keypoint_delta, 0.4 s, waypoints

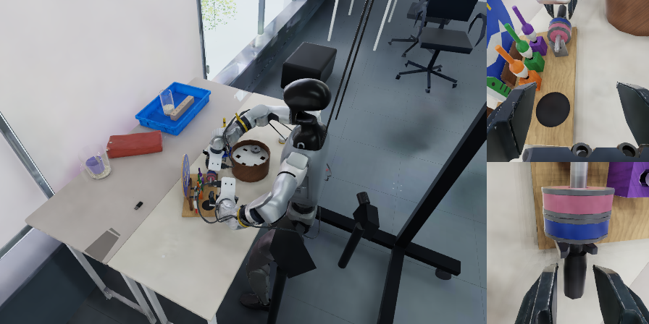R -126 929 904, -23 97 0, -97 -23 -2, 27. L -72 868 716, -21 48 85, 96 25 9, 63. Camera 966, 1 70 71, 100 -1 0

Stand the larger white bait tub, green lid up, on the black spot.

R507451501495499501504501501 L504508405574549430575549508
